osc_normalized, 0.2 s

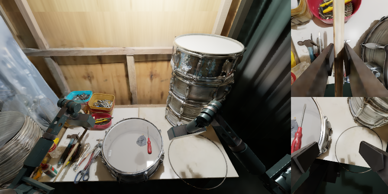R 500 -178 243, 39 8 -92, 22 -98 1, 78. L 613 372 167, 25 -3 -97, -15 -99 0, 15. Base. Camera 106 0 834, 78 0 -63, 0 -100 0

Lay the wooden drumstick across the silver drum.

[0.000, 0.000, 0.000, 0.000, 0.000, 0.000, -0.96, 0.064, -0.243, 0.230, 0.002, -0.023, 0.029, 1.00, 0.000, 0.000, 0.000]
